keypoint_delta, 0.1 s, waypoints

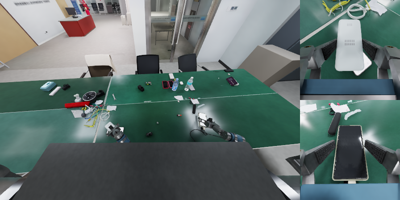R 573 848 400, 18 71 68, 97 1 -26, 83. L -379 831 289, -50 77 39, 61 0 79, 68. Base. Camera 892, 0 79 62, 100 0 0

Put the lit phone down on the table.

R499500500543500489462499510 L519500506482498473529499541 B500500500
